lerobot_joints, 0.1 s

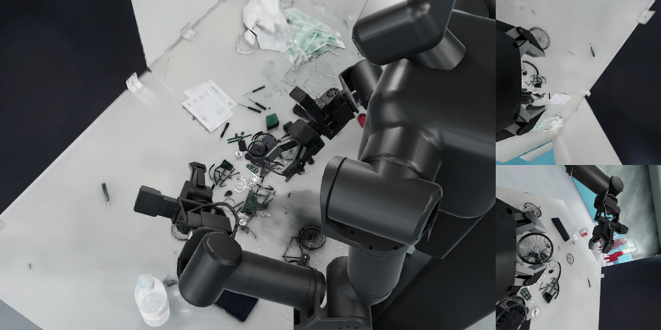R joints 29 -33 20 -130 -22 27 24, 242 -20 136, 38 83 -41, 79 -52 -32, 67. L joints 5 1 24 -125 69 85 17, 398 153 178, 61 -56 -56, -4 -73 68, 99. Camera 28 559 1071, 25 -49 -84, -89 -46 0
{"right_j1.pos": 28.7, "right_j2.pos": -33.2, "right_j3.pos": 19.9, "right_j4.pos": -130.1, "right_j5.pos": -21.7, "right_j6.pos": 26.8, "right_j7.pos": 24.4, "right_grip.pos": 63, "left_j1.pos": 5.2, "left_j2.pos": 0.9, "left_j3.pos": 23.5, "left_j4.pos": -125.5, "left_j5.pos": 68.9, "left_j6.pos": 84.6, "left_j7.pos": 16.8, "left_grip.pos": 93}

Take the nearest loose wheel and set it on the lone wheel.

{"right_j1.pos": 26.3, "right_j2.pos": -31.4, "right_j3.pos": 19.2, "right_j4.pos": -124.6, "right_j5.pos": -24.9, "right_j6.pos": 19.6, "right_j7.pos": 30.9, "right_grip.pos": 57, "left_j1.pos": 5.4, "left_j2.pos": 0.6, "left_j3.pos": 26.3, "left_j4.pos": -119.7, "left_j5.pos": 88.3, "left_j6.pos": 85.0, "left_j7.pos": 29.6, "left_grip.pos": 88}
